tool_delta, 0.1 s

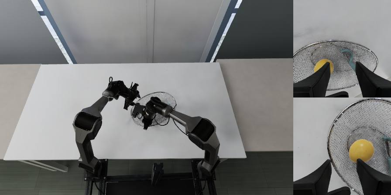R -7 945 408, -15 99 8, 26 -4 96, 44. L -72 927 528, 40 91 14, 40 -31 86, 46. Camera 1058, -1 86 51, 100 1 0

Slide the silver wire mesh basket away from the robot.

R508488495491493499501 L509505496501505516499
